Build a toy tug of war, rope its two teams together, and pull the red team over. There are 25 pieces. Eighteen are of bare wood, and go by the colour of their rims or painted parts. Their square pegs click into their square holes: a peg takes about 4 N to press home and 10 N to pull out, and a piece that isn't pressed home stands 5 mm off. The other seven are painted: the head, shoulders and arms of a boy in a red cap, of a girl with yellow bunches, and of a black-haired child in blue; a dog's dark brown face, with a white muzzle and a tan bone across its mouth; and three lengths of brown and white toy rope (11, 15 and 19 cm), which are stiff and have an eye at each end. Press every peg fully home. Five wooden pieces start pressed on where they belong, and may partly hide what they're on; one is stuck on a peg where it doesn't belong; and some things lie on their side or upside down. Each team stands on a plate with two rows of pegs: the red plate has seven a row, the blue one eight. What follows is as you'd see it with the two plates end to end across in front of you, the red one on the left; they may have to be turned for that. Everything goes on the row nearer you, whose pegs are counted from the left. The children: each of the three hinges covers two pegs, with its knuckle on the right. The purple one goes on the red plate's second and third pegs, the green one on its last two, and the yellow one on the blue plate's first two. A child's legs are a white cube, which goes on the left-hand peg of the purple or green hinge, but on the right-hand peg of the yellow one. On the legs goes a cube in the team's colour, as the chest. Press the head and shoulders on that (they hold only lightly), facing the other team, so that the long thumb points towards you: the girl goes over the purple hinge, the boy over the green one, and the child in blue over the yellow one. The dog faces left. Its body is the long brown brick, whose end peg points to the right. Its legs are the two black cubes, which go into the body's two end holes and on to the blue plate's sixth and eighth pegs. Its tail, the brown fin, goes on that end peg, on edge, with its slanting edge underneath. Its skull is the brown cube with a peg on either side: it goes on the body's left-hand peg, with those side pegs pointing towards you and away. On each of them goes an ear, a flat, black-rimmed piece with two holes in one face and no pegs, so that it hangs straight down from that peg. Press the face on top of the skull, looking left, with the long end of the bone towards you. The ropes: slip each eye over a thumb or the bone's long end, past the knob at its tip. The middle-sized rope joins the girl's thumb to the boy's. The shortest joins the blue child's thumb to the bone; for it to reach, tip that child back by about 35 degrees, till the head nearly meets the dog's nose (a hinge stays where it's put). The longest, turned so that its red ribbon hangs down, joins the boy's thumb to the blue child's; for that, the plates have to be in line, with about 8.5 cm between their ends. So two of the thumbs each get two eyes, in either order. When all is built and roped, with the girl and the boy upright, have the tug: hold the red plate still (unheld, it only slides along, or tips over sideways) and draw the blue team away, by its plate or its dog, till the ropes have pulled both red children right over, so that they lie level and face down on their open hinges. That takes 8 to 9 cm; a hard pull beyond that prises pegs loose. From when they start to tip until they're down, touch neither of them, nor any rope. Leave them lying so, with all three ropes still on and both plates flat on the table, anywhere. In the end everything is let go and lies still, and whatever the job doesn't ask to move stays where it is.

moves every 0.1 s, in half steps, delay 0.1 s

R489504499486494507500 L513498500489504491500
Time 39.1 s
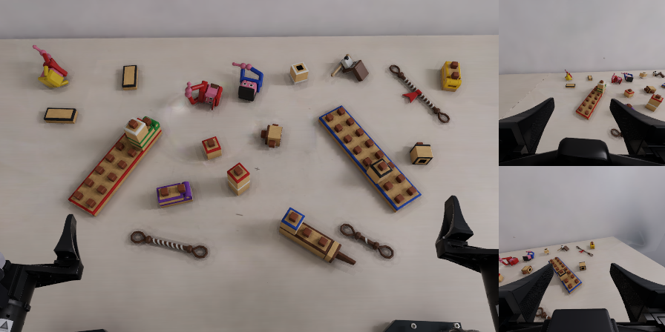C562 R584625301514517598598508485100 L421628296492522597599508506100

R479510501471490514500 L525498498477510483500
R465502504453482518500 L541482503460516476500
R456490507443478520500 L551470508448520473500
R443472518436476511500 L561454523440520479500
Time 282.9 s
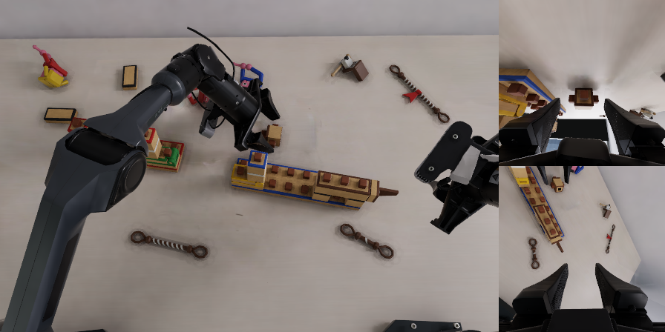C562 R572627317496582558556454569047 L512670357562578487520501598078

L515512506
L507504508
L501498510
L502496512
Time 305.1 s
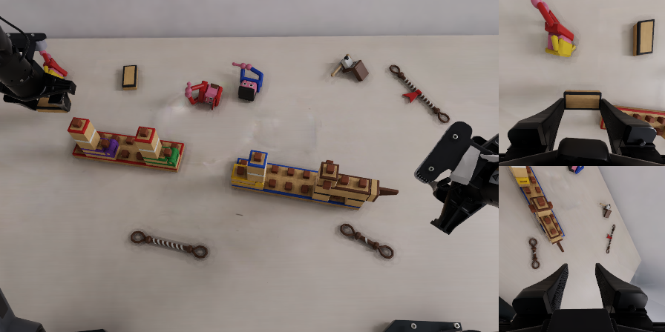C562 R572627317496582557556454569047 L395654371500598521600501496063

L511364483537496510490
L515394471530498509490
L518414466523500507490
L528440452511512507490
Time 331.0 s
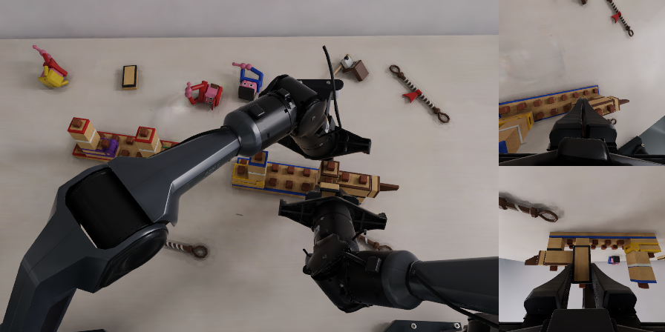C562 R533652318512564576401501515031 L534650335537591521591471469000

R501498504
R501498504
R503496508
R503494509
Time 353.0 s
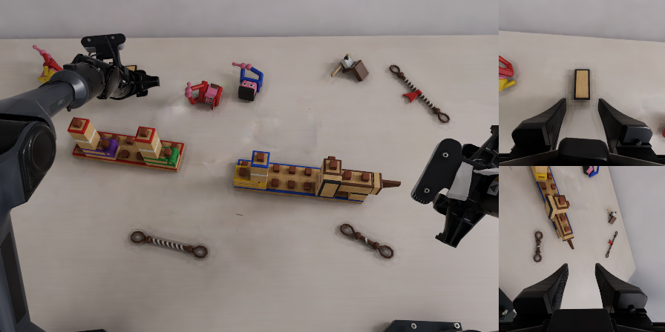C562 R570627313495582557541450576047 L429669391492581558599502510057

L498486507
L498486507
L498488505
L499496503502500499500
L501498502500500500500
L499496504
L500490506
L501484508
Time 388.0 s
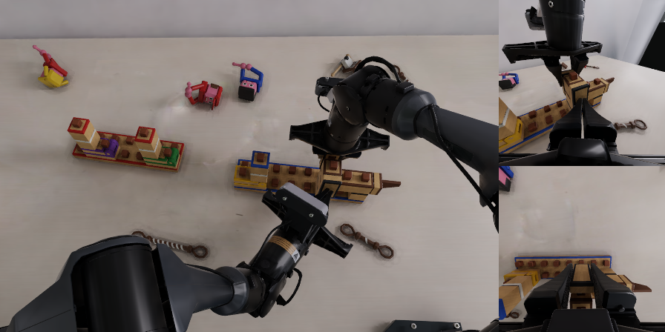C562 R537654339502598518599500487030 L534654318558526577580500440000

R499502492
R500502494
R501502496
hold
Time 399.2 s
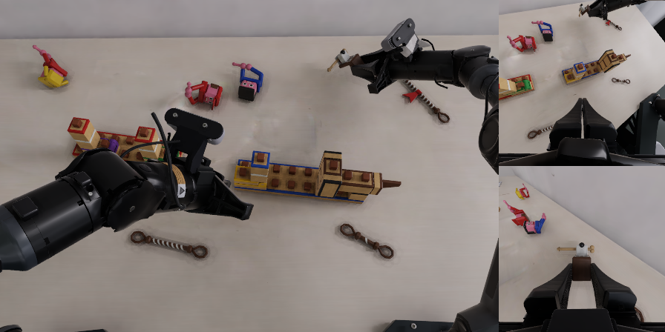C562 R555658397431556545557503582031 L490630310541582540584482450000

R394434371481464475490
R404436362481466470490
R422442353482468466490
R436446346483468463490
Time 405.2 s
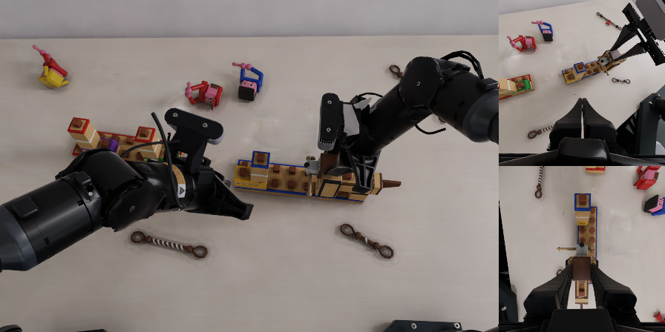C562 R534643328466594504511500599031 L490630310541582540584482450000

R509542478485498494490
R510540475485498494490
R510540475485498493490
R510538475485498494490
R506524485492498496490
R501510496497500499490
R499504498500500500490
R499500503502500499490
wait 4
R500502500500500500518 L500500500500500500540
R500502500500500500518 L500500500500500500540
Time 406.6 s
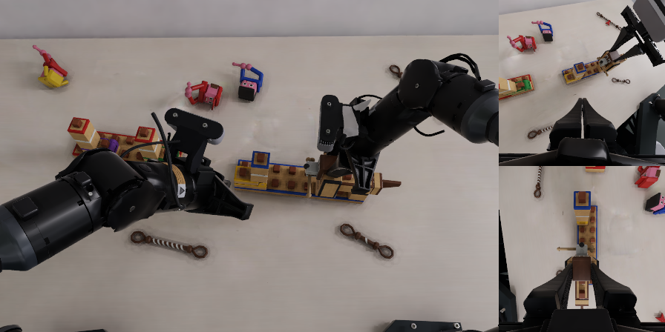C562 R534644328466594503511501599032 L490630310541582540584482450011

R500502500500500500515 L500500500500500500540
L500500500500500500531
L500500500500500500517
L500500500500500500505
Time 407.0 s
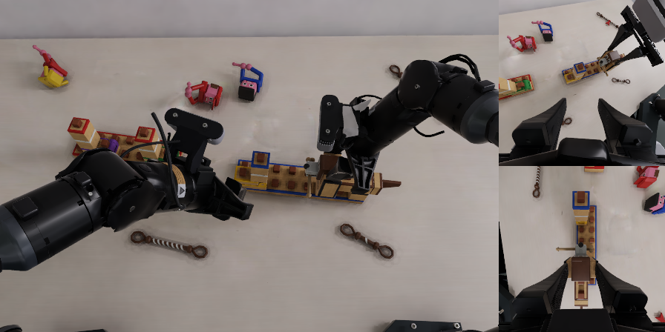C562 R534645328466594504512500599047 L490630310541582540584482450062

hold
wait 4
R504484492497500499500
R507470485494500500500
R509450497498502501500 L505492515502496499500
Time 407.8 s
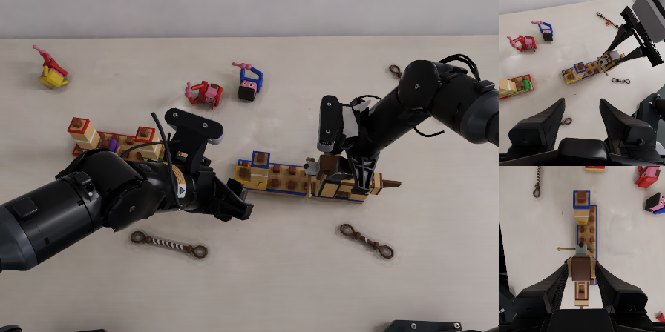C562 R534644327466594502511502599047 L490630310541582540584482450062

R510432511505506502500 L509486533502494499500
R524432526523516498500 L520492569504488501500
R536438530536526494500 L526502599505484502500
R558442516551530489500 L529520632506482506500
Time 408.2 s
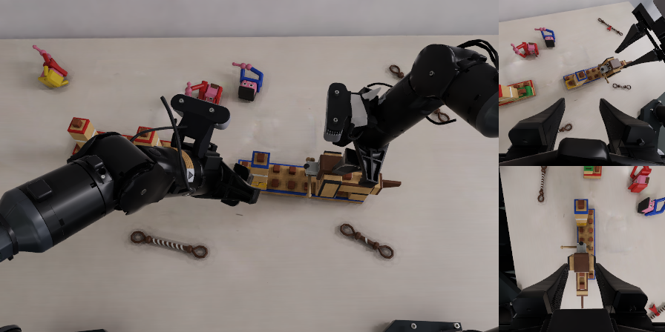C562 R537635328468594509516496599047 L493629319539582543587483453062

R573446502561530485500 L532530654511480507500
R572452488561524485500 L526542662513480506500
R564456482557518487500 L522548662512480504500
R548466481545510491500 L512560659512482504500
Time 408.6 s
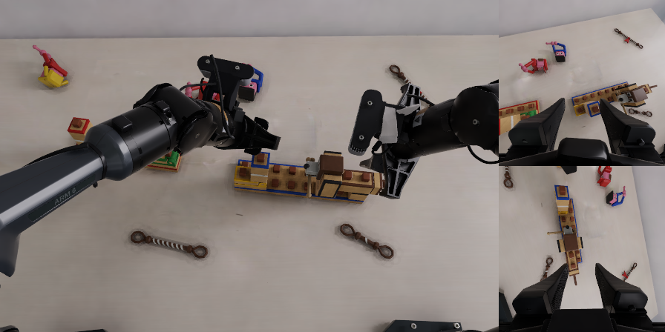C562 R549629326480589541527464589047 L497637345529582550592491462062

R540474480535504492500 L507570656512484504500
R521480488524502496500 L498576642513486506500
R508484497515500499500 L494576629512486504500
R501484504509502501500 L490566605512490504500
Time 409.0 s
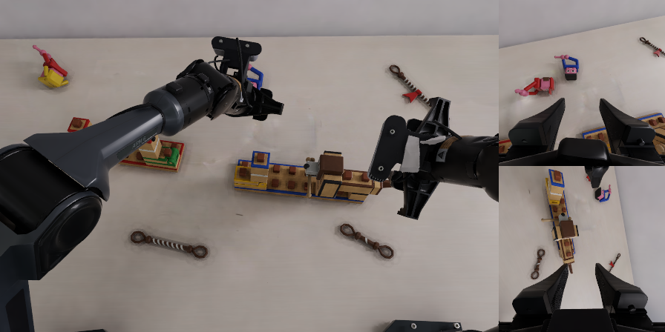C562 R554627323484583553526452584047 L497651369520581556595497469062

R498486505507502502500 L488558589510492503500
R498486505507502502500 L494544563507496502500
R498486505507500502500 L504534547506498498500
R498486505507500502500 L507514527505498496500
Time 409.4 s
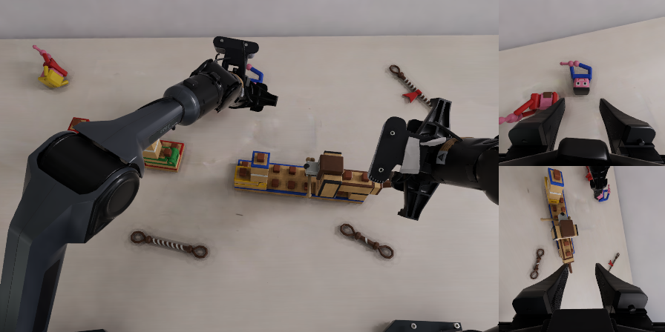C562 R554627323484583553527452584047 L495662380516580558596501472062

R498486505507500502500 L507500514505500496500
R498486505507500502500 L505490509
R498486505507500502500 L505486507
R498486505505500502500 L505488507
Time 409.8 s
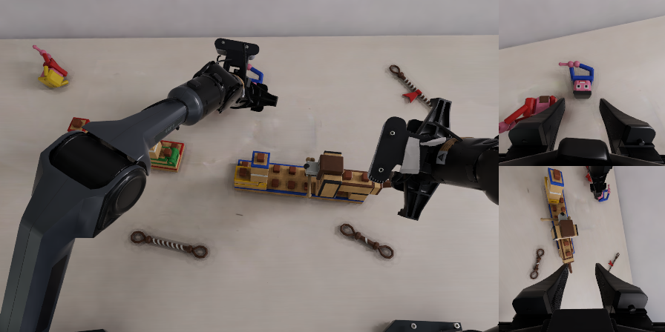C562 R554627323484583553526451583047 L496664382516580558596501472062

R499488504 L505488507
R499492504 L504488505
R499492504 L504490505
R499492503 L504490505
R499492503 L504490505
R497492503 L504490505
R499492503 L504490505
R499492504 L503492503
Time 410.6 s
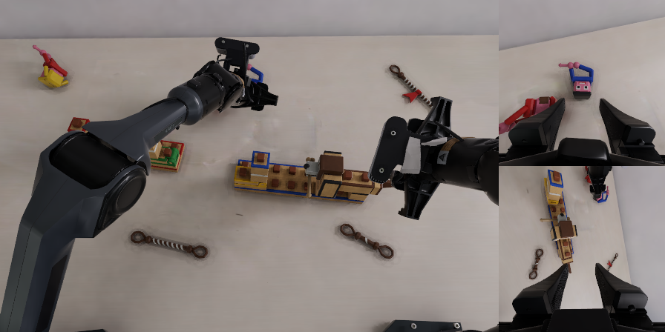C562 R554627323484583554526451583047 L496663382517579559596500472062

R499492504 L503492503
R499492503 L501492504
R497492503 L503492503
R499492503 L503492503
R499492504 L503492503
R499492504 L501492504
R497492503 L501492504
R499492503 L503492503
R499492503 L501492502
R499492504 L501492504
R499492503 L504504511
R497492503 L505516521
R497492503 L506528530
R499492504 L507536532
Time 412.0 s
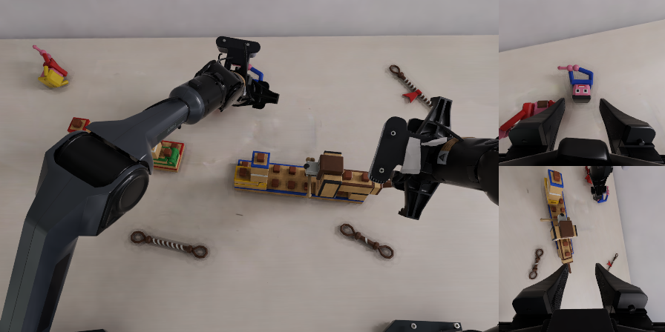C562 R554627323484583554526451583047 L497665385517578560596500472062

R499492504 L507532527
R499492504 L507526521
R497492503 L504514511
R497492503 L501508504
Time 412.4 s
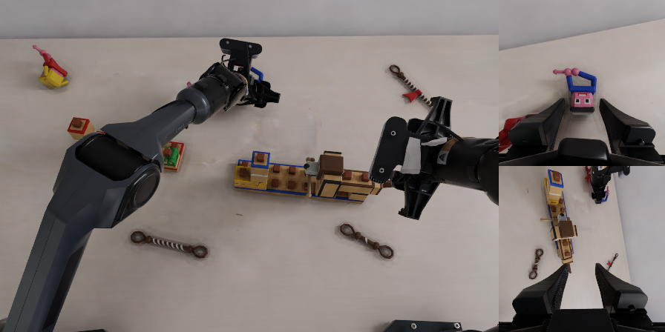C562 R554627323484583554526451583047 L498670389518578561596500472062

R499492503
R499492504 L499502496
R499492504 L497502497
R499492503 L499502496
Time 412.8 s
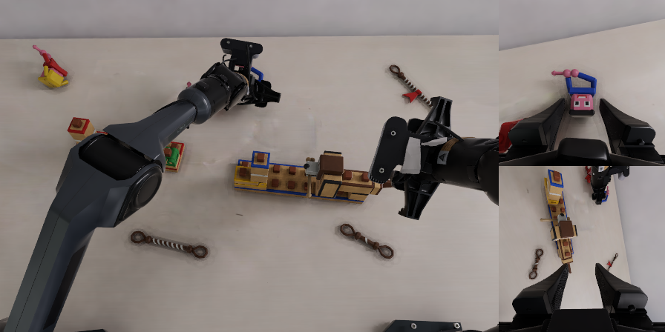C562 R554627323484583554526451583047 L498670390518578561596500472062

R499492503 L499502496
R499492503 L499502496
R499492503 L499502496
R499492503 L496502495
R499492503 L499502496
R497494503
R497494503
R499496503
R499496503
R499496503
R499496503
R499496503
R499496503
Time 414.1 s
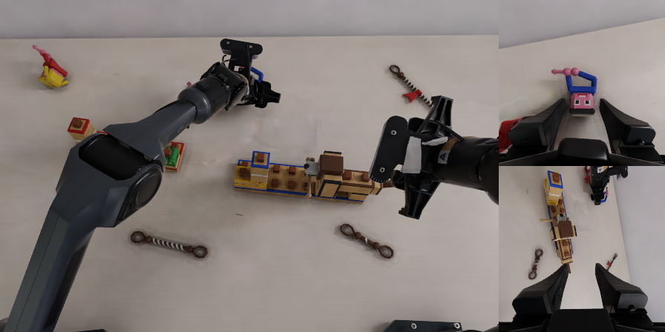C562 R554626323483582554526450583047 L498670389517578560596500472062

hold
hold
hold
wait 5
L500500500500498500460
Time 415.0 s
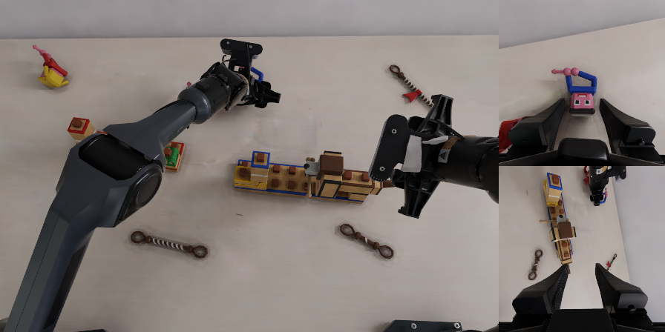C562 R554626323483582555526450583047 L498670389517578560596500472062

L500500500500498500460
L500500500500500500460
L500500500500500500463
L500500500500500500463
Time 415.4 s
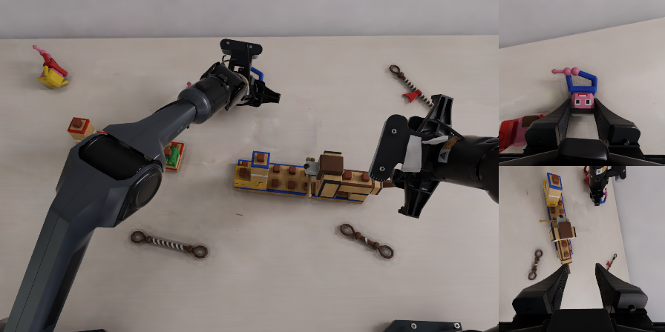C562 R554626323483582555526450583047 L498670389517578560596500472037

L500498500500500500463
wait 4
L497484497
L494470496497500503490
L494456489494488494490
L495442487490476482490
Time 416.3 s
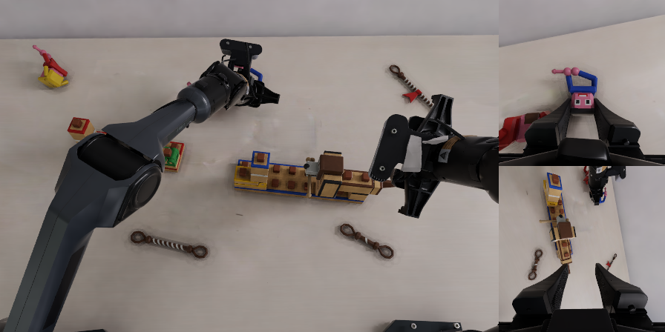C562 R554626323483582555526450583047 L497670387515581557596501473037

L496434476481458464490
L495436461473444452490
L496438446465436447490
L497440437460434446490
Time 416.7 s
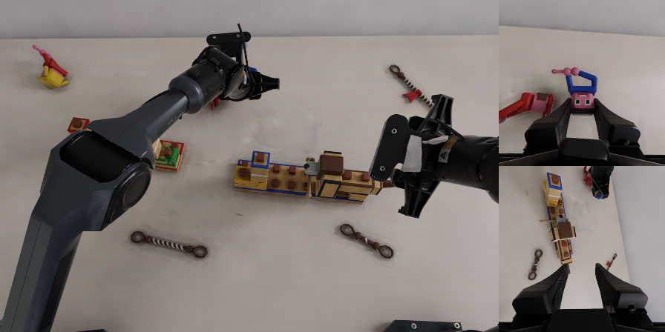C562 R554626323483582555526450583047 L496661381518585550598479501037

L502440427456432445490
L505440422454432446490
L510432412446428442490
L515424402441424440490
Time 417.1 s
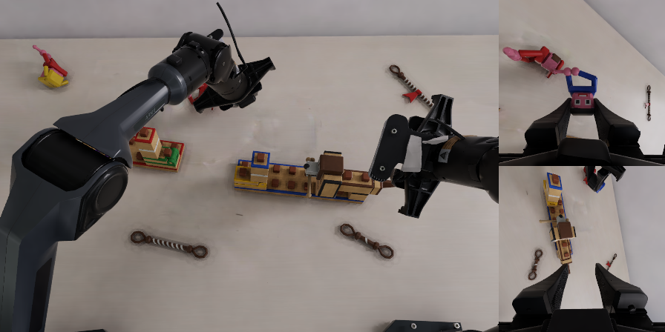C562 R554626323483582555526450583047 L496652369527590535579459545037

L520414392435424440490
L524406386431424441490
L527404389432432445490
L529404393434440449490
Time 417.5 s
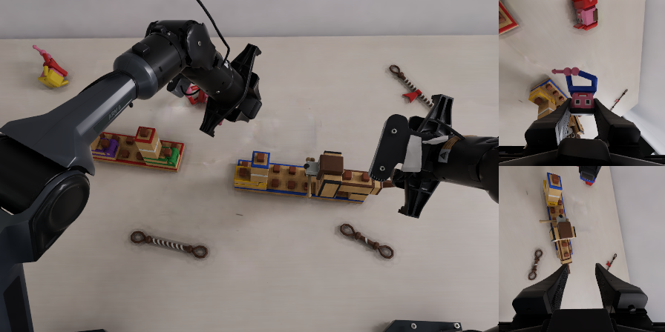C562 R554626323483582555526450583047 L500638351545588516538464585037

L527414406441454457490
L522424416447464463490
L517456433459478474490
L512482443466488482490
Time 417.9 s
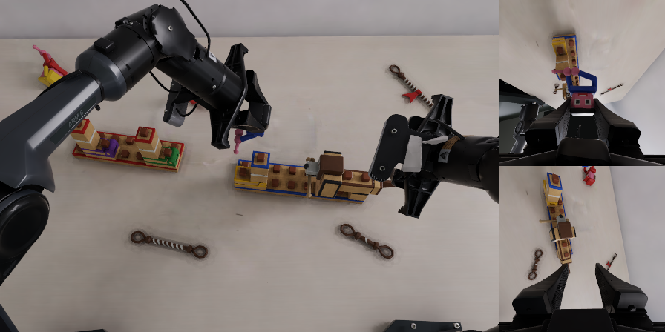C562 R554626323483582555526450583047 L504625337561579503512487598037

L508524463476498491490
L505552479482502498490
L502558487487502500490
L501562489487502500490
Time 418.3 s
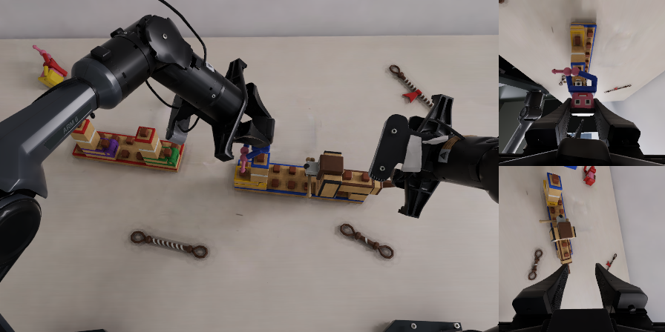C562 R554626323483582555526450583047 L505630332563578495512497599037

L500540494492500501490
L503522501
L502508506
L502506506
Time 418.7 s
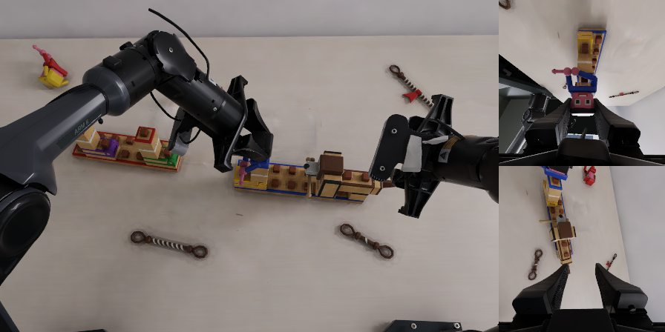C562 R554626323483582555526450583047 L504634330562578491513501599037

L501506504
L501506504
L501506504
L501506504
L501506504
L501504504
L501504504
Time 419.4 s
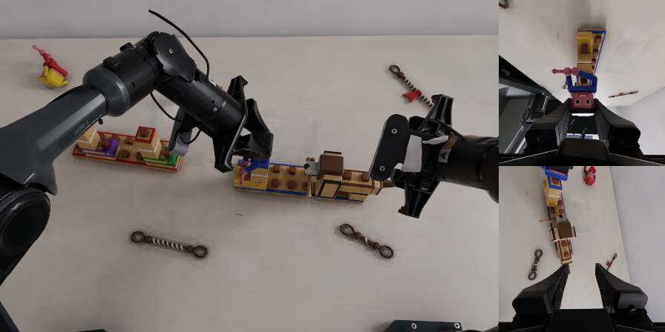C562 R554626323483582555526450583047 L504635330563578492512501599037

hold
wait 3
L501504502502502499490
L503506501
L501510502
